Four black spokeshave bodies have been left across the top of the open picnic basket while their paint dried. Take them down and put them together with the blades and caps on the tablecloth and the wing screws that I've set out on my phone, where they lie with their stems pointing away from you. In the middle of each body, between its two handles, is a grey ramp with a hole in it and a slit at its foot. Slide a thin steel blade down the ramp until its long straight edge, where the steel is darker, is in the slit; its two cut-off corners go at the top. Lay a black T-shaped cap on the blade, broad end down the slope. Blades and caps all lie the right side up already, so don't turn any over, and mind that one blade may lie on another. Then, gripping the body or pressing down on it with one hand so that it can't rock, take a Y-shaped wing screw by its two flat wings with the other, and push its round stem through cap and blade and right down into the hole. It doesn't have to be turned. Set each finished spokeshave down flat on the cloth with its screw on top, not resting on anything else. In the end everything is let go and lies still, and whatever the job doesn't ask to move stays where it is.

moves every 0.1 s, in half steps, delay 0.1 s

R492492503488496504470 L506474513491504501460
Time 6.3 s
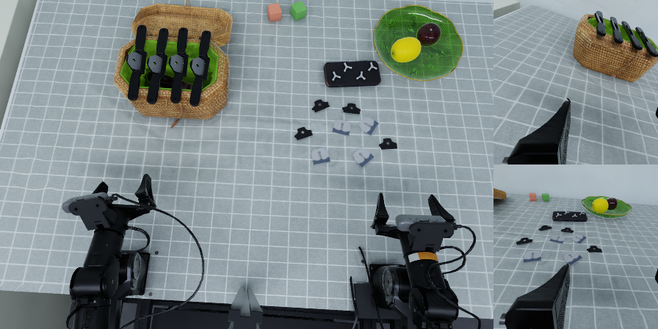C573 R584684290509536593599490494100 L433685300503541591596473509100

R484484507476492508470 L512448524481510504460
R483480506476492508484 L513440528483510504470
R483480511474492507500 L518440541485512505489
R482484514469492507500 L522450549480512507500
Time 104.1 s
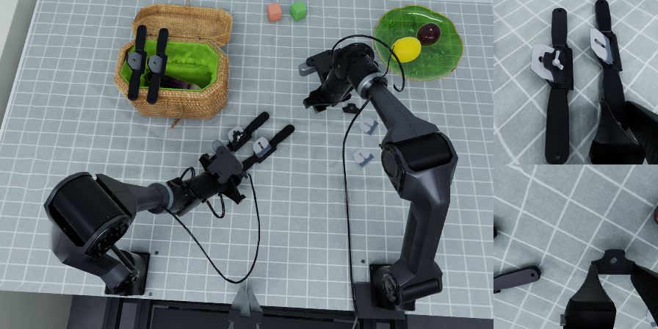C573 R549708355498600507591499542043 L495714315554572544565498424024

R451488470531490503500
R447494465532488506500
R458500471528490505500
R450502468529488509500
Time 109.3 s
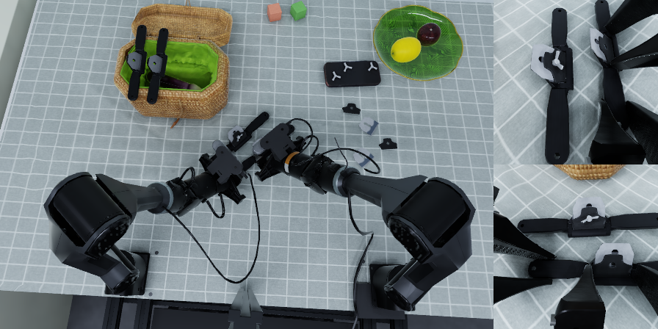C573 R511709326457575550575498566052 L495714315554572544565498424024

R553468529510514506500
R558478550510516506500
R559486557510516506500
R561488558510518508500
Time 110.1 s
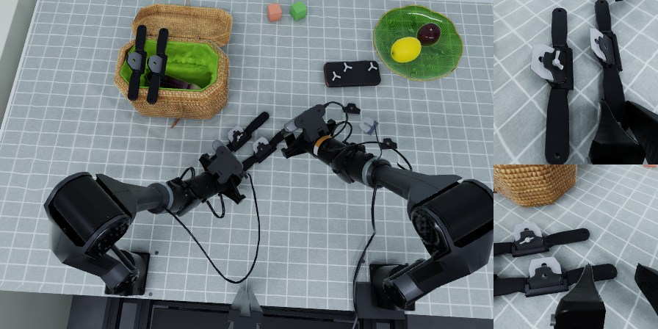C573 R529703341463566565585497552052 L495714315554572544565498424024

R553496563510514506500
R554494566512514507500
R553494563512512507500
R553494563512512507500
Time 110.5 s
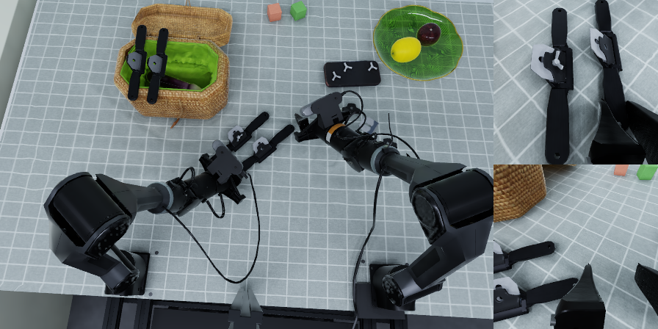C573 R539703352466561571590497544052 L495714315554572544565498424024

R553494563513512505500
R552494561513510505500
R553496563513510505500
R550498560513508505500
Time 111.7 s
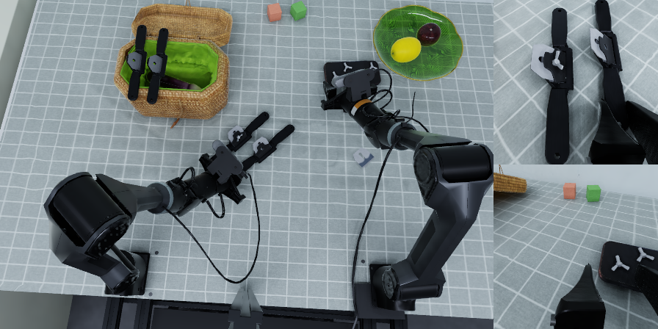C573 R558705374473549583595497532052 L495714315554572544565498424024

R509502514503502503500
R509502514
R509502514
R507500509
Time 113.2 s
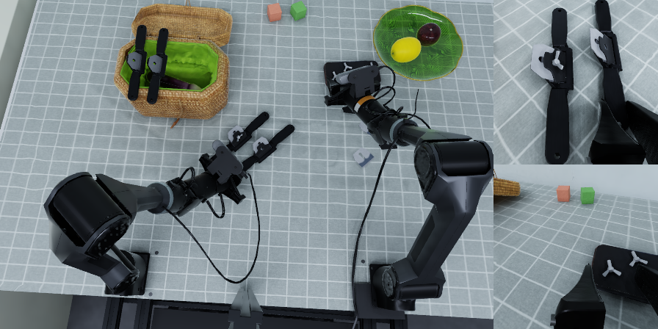C573 R560706377473547584595498531047 L495714315554572544565498424024

R501526515500504500490
R501524509
R501522503
R500516500
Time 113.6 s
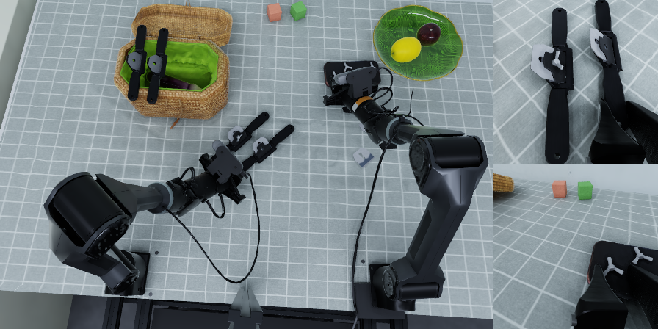C573 R561710379475547585596499529032 L495714315554572544565498424024

R501512498
R501512498
R501512496
R501512496
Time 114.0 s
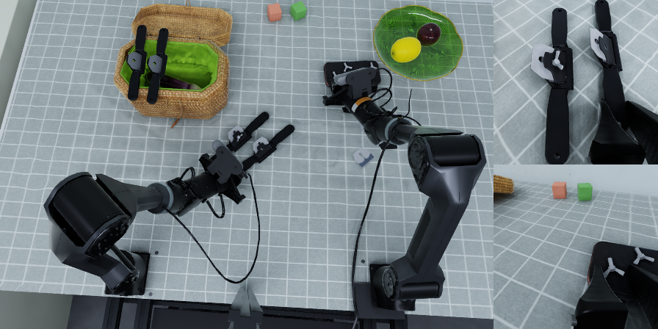C573 R561710380474545585596499529032 L495714315554572544565498424024

R501512496
R501512496498502499484
R500510496498502499484
R501510496496502499492
R502510494496500499494
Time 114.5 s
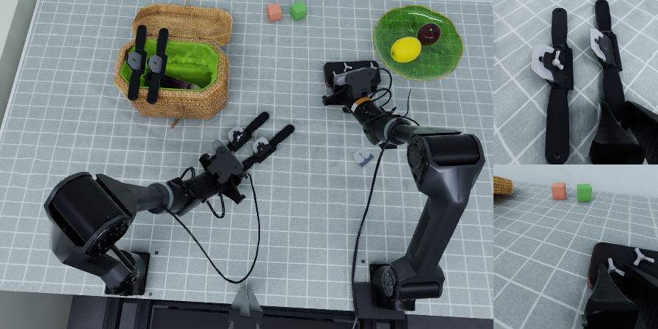C573 R561710380475545586596498529023 L495714315554572544565498424024

R502510494496500499494
R500510494496500499494
R500498496498500499504
R501488498
R504480491
R507472483
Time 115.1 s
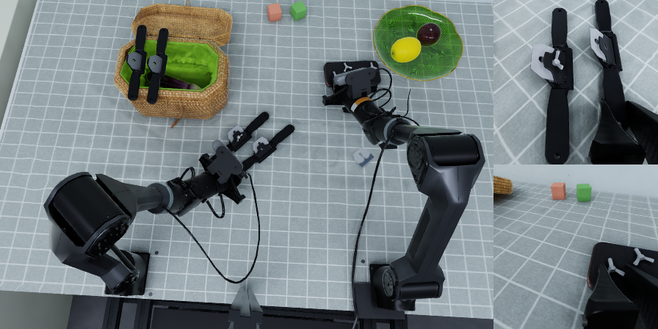C573 R561710380475545586596498528023 L495714315554572544565498424024

R505474487
R500474496
R497474501
R499474504
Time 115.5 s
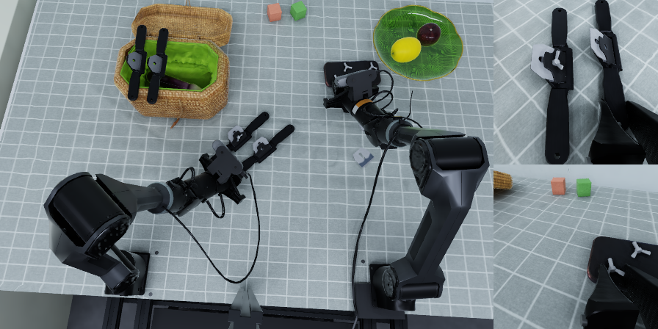C573 R561710377476548584596498528023 L495714315554572544565498424024

R499474504
R499474504
R498476506
R499482504
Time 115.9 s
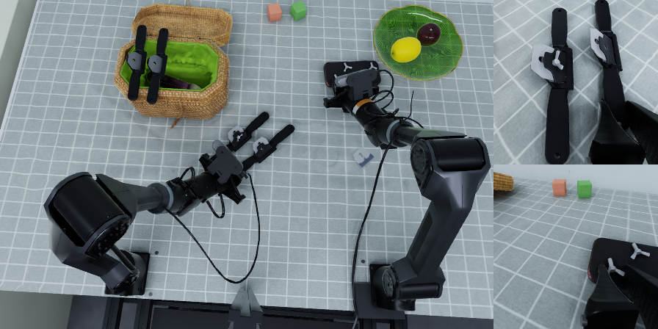C573 R561709377476547585596498529023 L495714315554572544565498424024

R500488504
R500492504
R499496502
R499496502
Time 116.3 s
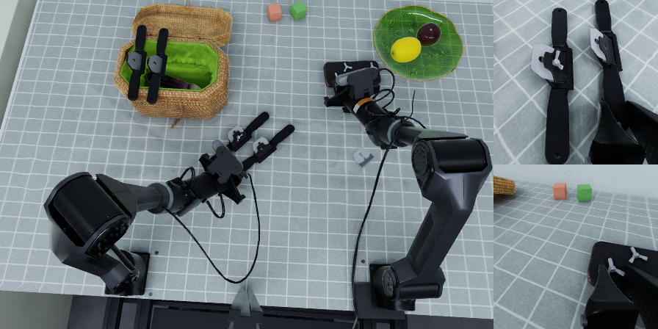C573 R561708378475547585596498529023 L495714315554572544565498424024

R499496502
R499496502
R499496502
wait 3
R473476475490498492500
R446454445481496484500
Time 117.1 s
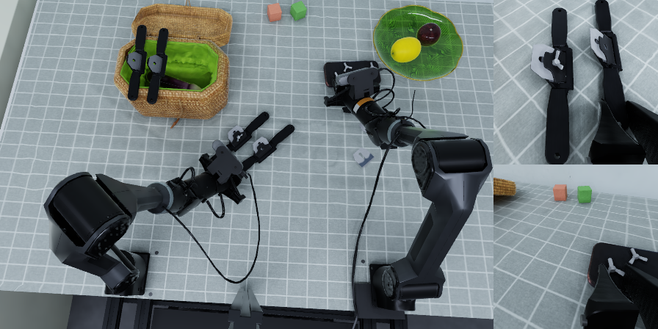C573 R561707377475546585596498529023 L495714315554572544565498424024

R431464428471494480500
R430490426469492480500
R439514425467492481500
R463520445473496485500
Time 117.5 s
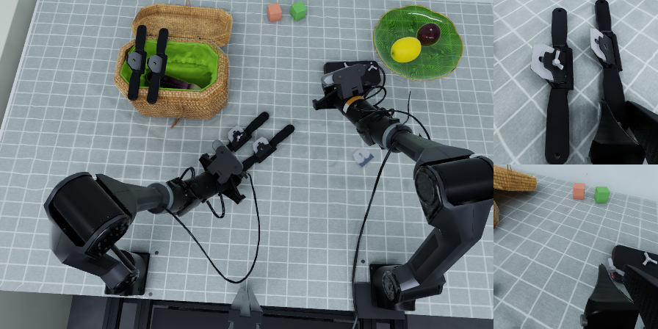C573 R550698368477557579594492533023 L495714315554572544565498424024

R463520445475494488500
R455518440473492487500
R448518430469492486500
R441518426468488483500
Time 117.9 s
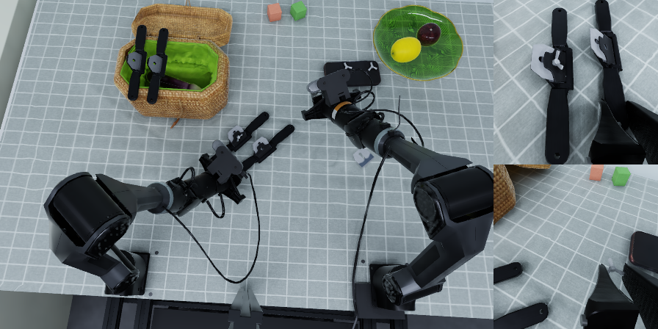C573 R543699360478568570592491538023 L495714315554572544565498424024

R440514427468486483500
R442510433470488484500
R441506432469486486500
R439506429469486486500
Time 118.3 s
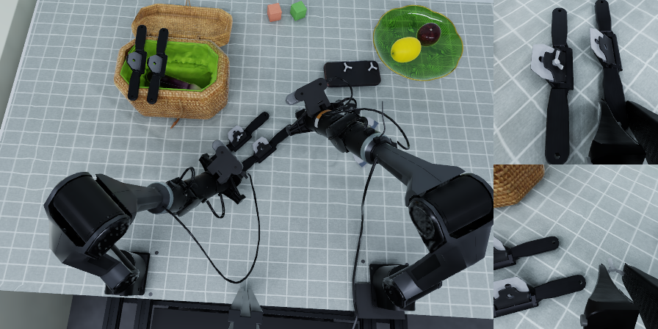C573 R533701349479580557588490547023 L495714315554572544565498424024

R445506431471486487500
R443508431471486487500
R444508429469484486500
R448510435469486486500
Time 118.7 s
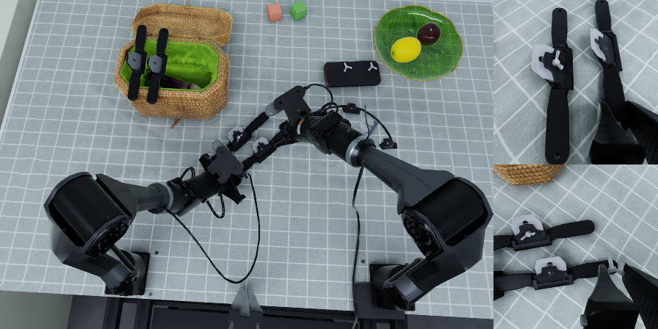C573 R524700339481588544583491555023 L495714315554572544565498424024

R456518438469486486500
R463524445471488487500
R469524452475488488500
R474522458478490489500
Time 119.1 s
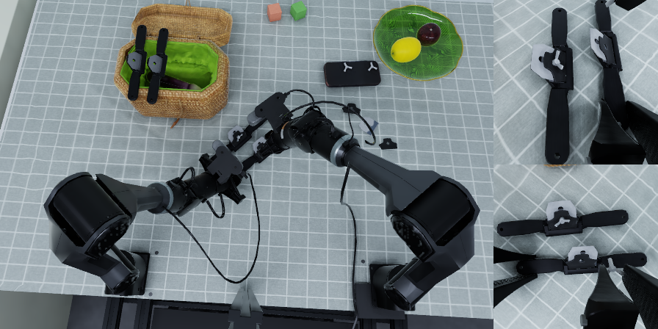C573 R516700331483594531579494561022 L495714315554572544565498424024

R480520462482492491500
R486518469484494492500
R488520480488496493500
R489522489491498495500
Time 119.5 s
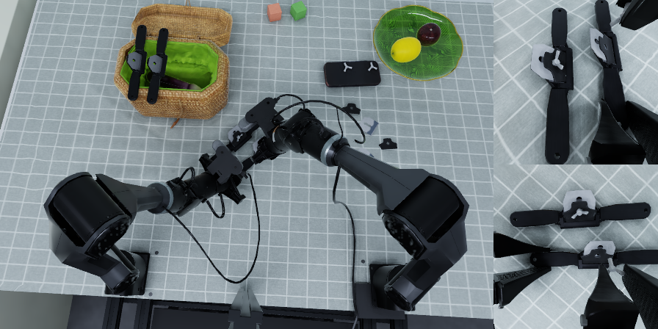C573 R513702327485596524576496564022 L495714315554572544565498424024

R491520490493498495500
R490522492493498495500
R490522494495498496500
R491520495495500496500
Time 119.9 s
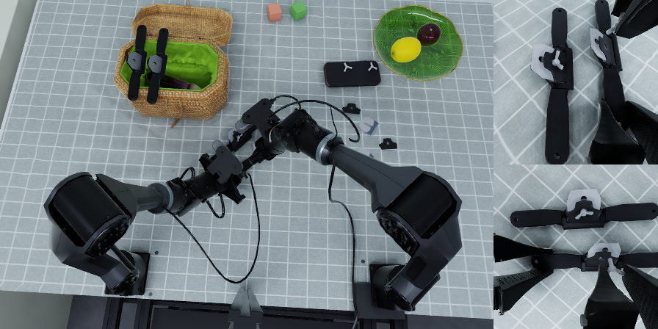C573 R512704327486596523576496565022 L495714315554572544565498424024

R494516493
R493512495
R496510494
R496510494
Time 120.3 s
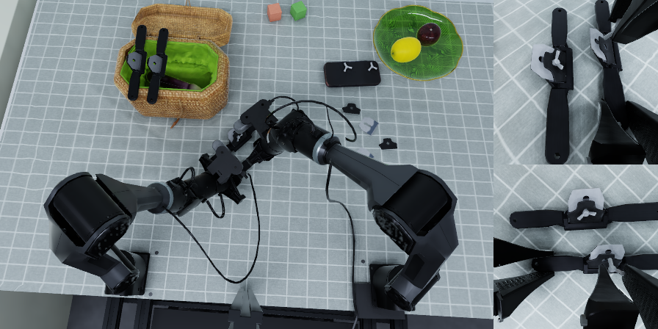C573 R511705327486596522576496565022 L495714315554572544565498424024

R498510495
R498510495
R500508494
R500504494
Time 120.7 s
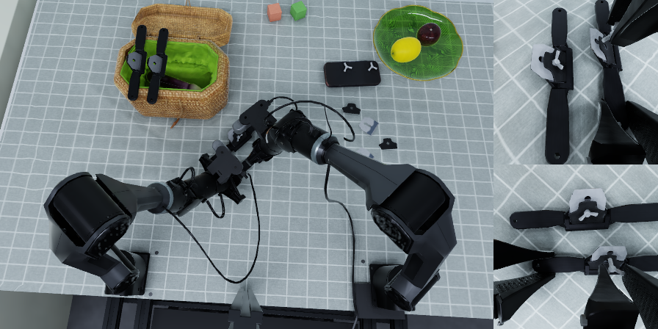C573 R510705327486597522576496565022 L495714315554572544565498424024

R501502496
hold
hold
hold
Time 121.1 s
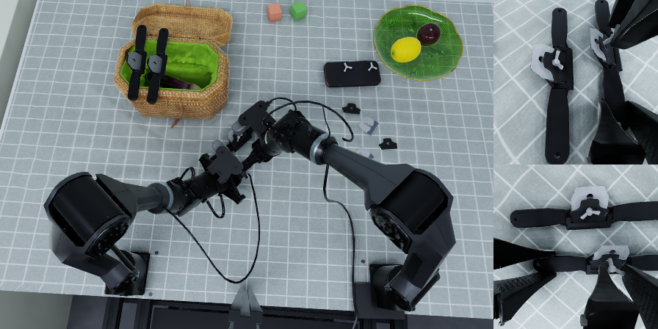C573 R510706326487597521576496565022 L495714315554572544565498424024

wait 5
R504500501
hold
hold
R501504498
R501508498498500499500
R501512498
R503514497496500499500
R501514496
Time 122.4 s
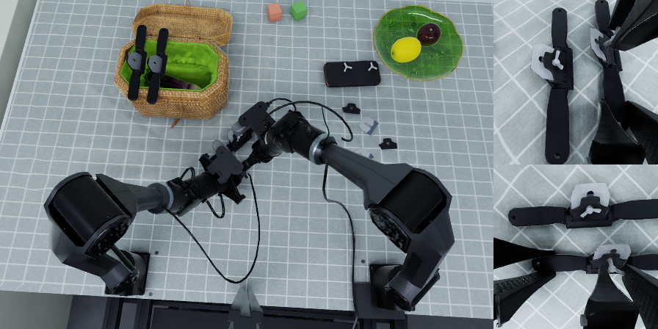C573 R511707326487597520576496565022 L495714315554572544565498424024

R501514496496500499500
R501514496
R501512496
R501510498
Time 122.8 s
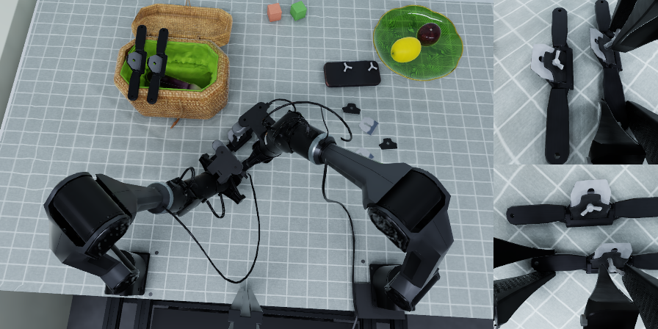C573 R511707326488597519576496565022 L495714315554572544565498424024

R501508498
R500504500
R500504500
R500504500
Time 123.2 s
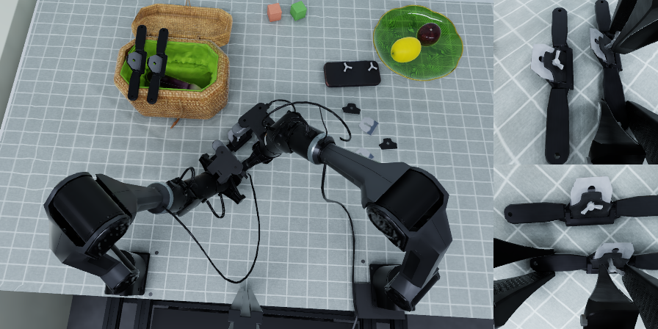C573 R511708326489598519576496565022 L495714315554572544565498424024

hold
R500504500
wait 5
R502502501
R504500501
R505500504
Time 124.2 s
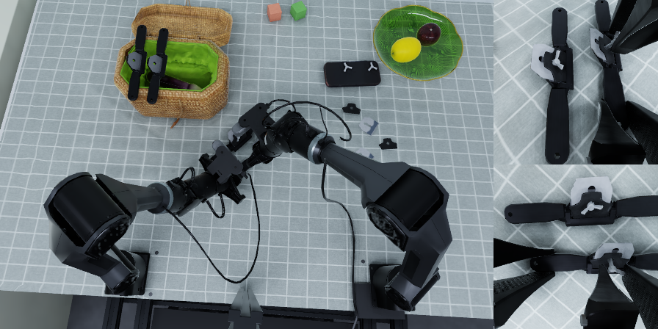C573 R511708326488598519576497565022 L495714315554572544565498424024

R505498504
R505498504
R506500502
R505500504
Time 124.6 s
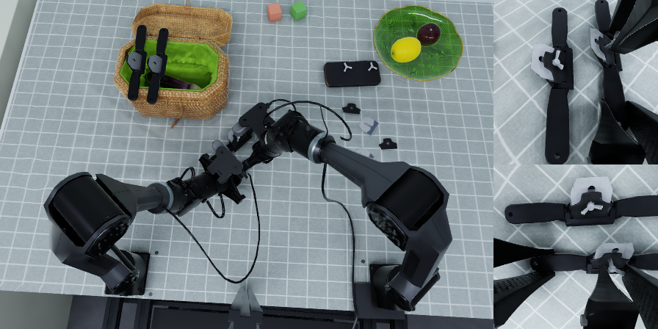C573 R511708326488598518576497565022 L495714315554572544565498424024

R502502505
R499504508
R498504510
R498504510
R499504508
R500504506
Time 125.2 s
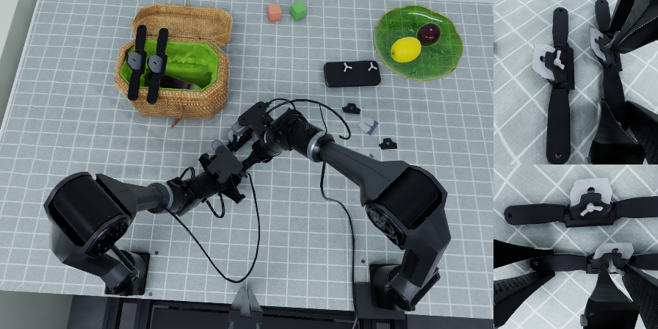C573 R511708326488598518576497565022 L495714315554572544565498424024

R500504506
R500504506
R500504506
R500504506
R500504506
R500504506
R500504506
R500504506
R500504506
R500504506
R499502502
R501500498
R501500496
R500498496
R501498496
R503500499
R504498501
R506498502
R505498504
R507498505
R507498505
R505498504
R505498504
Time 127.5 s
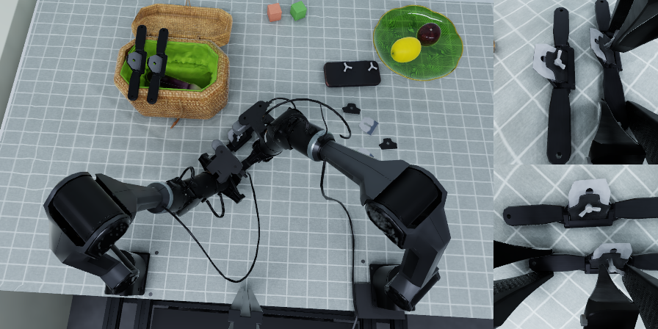C573 R511708327488598518576497565022 L495714315553572545565498424024

R503498499
R501500498
R498500499
R496502499
R494504498
R494504498
R494504498
R497502497
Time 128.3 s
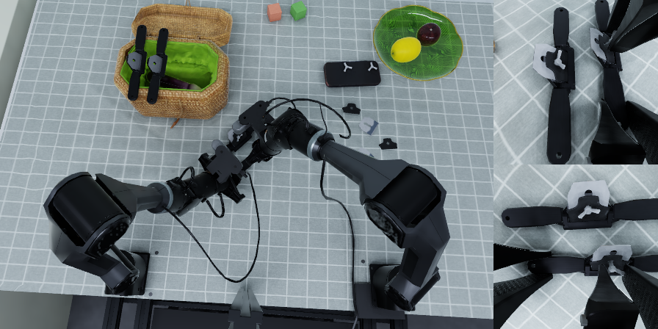C573 R511709327488598518576497565022 L495714315553572545565498424024

R500498496
R500498494
R500498496
R500498496
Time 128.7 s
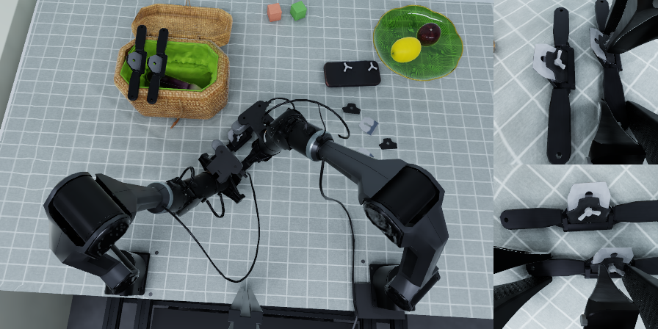C573 R510709328488597519576497565022 L495714315553572545565498424024

R500498496
R501498496
R501498496
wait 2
R500500500
R499502502
R497504503
R496506505
R496506505
R497506503
R497506503
R497506503
R497506503
R497504503
R499504502
hold
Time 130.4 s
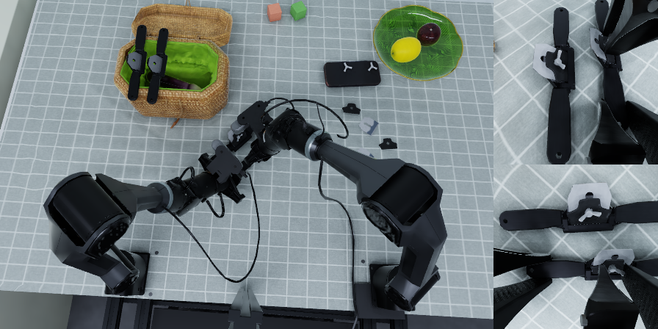C573 R510710328488598519576497565022 L495714315553572545565498424024

hold
R500502500500498500514 L501494498501500498490
R498502499500498500513 L501488498503500497490
R498500499500500500507 L501486498
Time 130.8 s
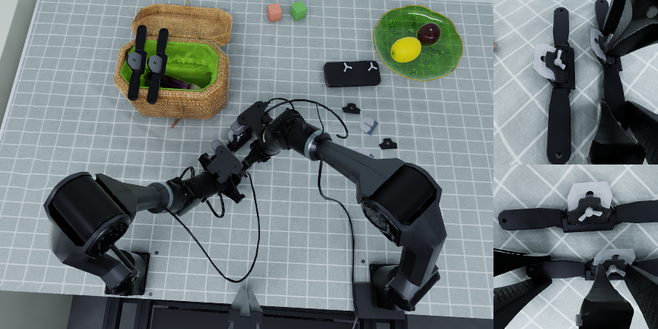C573 R510710328488598518576497565031 L495714315553572545566498424024

R497496501 L501484498
R511474489504500501500 L502486501504500495514
R523454475505500504500 L501486503504500495513
R548456486504498500534 L505480504507500494520
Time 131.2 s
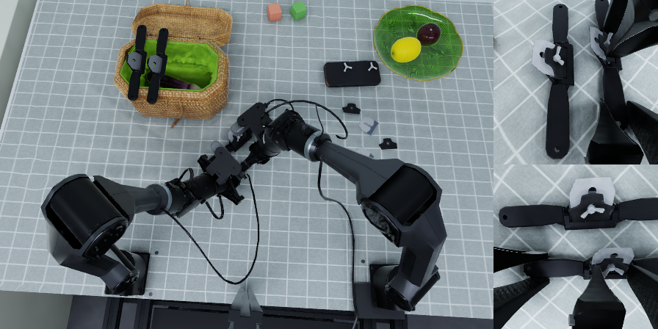C573 R511710326489598518575497566034 L494714314553573544566498425030

R565464508503496497534 L508476507507500492512
R579478522501494492520 L507472509507500492506
R587486525497492490500 L503460508511500489500
R588490523497492490500 L499448504514500486500
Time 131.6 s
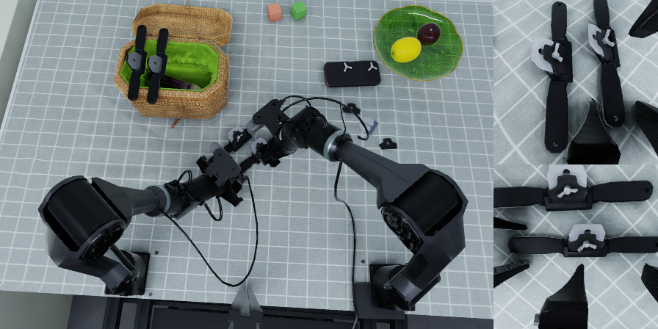C573 R521705327491598518574495567068 L493713313553573544565498424046

R586490523497492490500 L495442502515500484500
R584490522497494492500 L479434520514490486510
R581490523496494494500 L464428538513482488510
R581490523496494494500 L450426547511474489505
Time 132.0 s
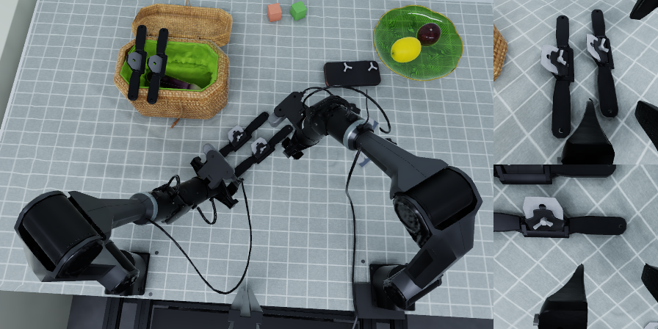C573 R535705331496599515572493569068 L490707312554569547566499425053

R556488515497494497500 L461444539508478490500
R554488515497496497500 L460444538508478490500
R559488519497496497500 L456438543511476489500
R572486526497496497500 L446428550511472489500
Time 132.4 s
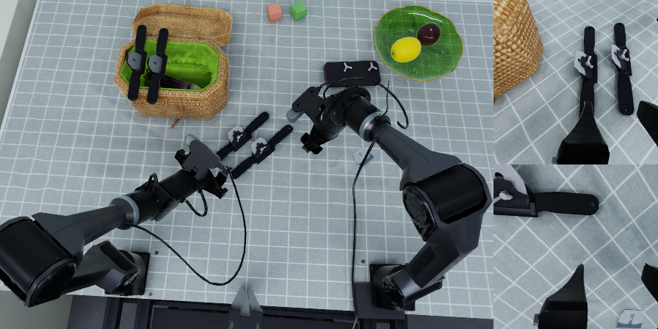C573 R546705334499599511569493572068 L482700317549568555575499434055

R554488521 L463438541511478489500
R554492521498496499500 L464436544512478492500
R560494521498496499500 L458430548514476492500
R572494526496494499500 L448422557514472492500
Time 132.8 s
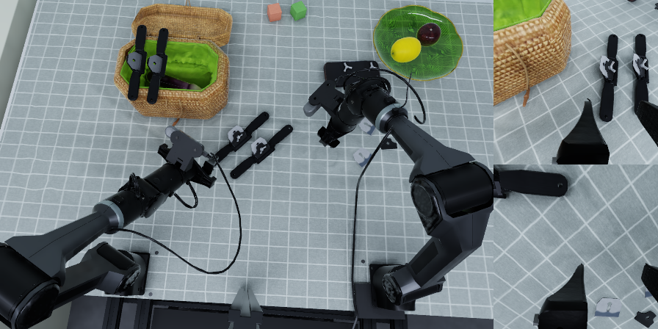C573 R556704338500600510568493573068 L474694321542567561583499444055

R555494519 L463434546514478492500
R553496518498496499500 L460438549511478494500
R557496520498496499500 L452436557510476497500
R566498523496494499500 L441430565508470497500
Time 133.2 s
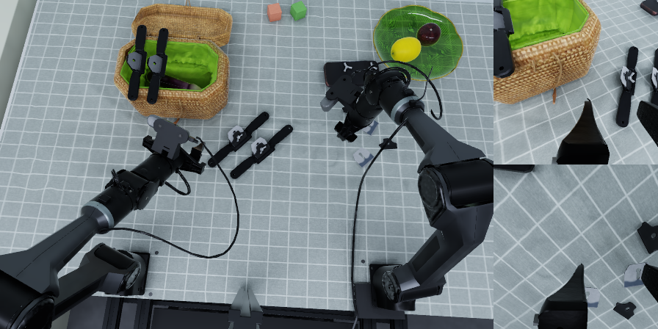C573 R567705341501600507566494575068 L466688327534566567590499456055

R551496518 L459440551510478497500
R542500514497496501500 L457448554507476498500
R540506513496496500500 L450450562504474500500
R539510515496494500500 L443450570502472501500
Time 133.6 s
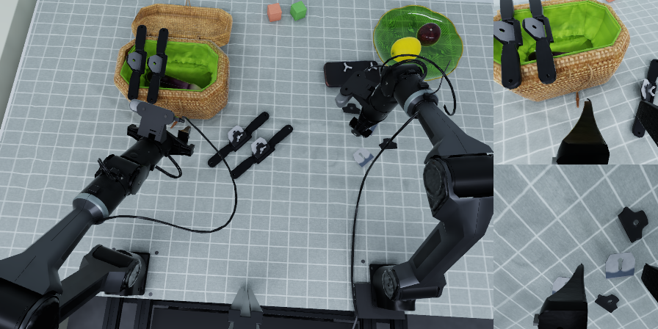C573 R575706343502600505565495576068 L458683333524568569595499468055

R530506512 L459462555503478499500
R519502507 L467468547503482499500
R512498507 L469472546503484499500
R510496506 L469470546503486499500
